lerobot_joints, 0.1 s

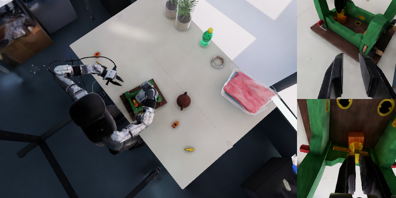R joints -77 -12 48 46 -46 -52 81, 334 -3 58, 17 -1 -99, -3 100 -1, 7. L joints 24 85 1 -24 -55 1 -37, 219 147 101, 43 -76 -49, -87 -50 0, 23. Camera 107 -282 1257, 15 21 -97, 79 -61 -1
{"right_j1.pos": -76.6, "right_j2.pos": -12.1, "right_j3.pos": 48.5, "right_j4.pos": 45.9, "right_j5.pos": -45.5, "right_j6.pos": -51.7, "right_j7.pos": 81.4, "right_grip.pos": 9, "left_j1.pos": 23.5, "left_j2.pos": 85.4, "left_j3.pos": 1.1, "left_j4.pos": -24.1, "left_j5.pos": -55.4, "left_j6.pos": 1.1, "left_j7.pos": -36.8, "left_grip.pos": 28}

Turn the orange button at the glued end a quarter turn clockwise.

{"right_j1.pos": -75.5, "right_j2.pos": -12.8, "right_j3.pos": 51.6, "right_j4.pos": 40.7, "right_j5.pos": -41.1, "right_j6.pos": -37.8, "right_j7.pos": 85.2, "right_grip.pos": 0, "left_j1.pos": 23.5, "left_j2.pos": 85.4, "left_j3.pos": 1.1, "left_j4.pos": -24.1, "left_j5.pos": -55.4, "left_j6.pos": 1.1, "left_j7.pos": -36.8, "left_grip.pos": 28}
